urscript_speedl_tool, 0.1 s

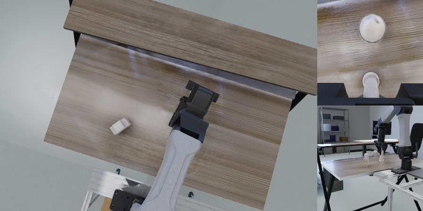R 72 780 7, 9 98 19, 89 0 -45, 26. Camera 848, 0 100 9, 100 0 0

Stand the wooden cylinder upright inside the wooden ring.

speedl(in_tool([0.015, 0.000, 0.001, 0.01, -0.07, 0.00]), a=5)
rq_move(255)
